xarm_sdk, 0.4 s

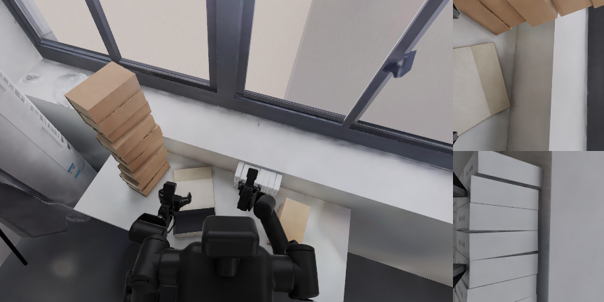R 444 -111 135, 65 -17 -74, -25 -97 0, 72. L 359 235 221, 81 -9 -58, -13 -99 -4, 107. Camera -84 15 1325, 52 0 -85, 5 -100 3
right.set_servo_cartesian([444.1, -111.3, 135.4, 179.8, -41.9, -14.2])
right.set_gripper_position(575)
left.set_servo_cartesian([359.1, 235.3, 220.8, -176.1, -54.8, -10.7])
left.set_gripper_position(850)

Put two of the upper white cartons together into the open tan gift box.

right.set_servo_cartesian([448.2, -112.8, 135.2, 180.0, -41.9, -14.4])
right.set_gripper_position(573)
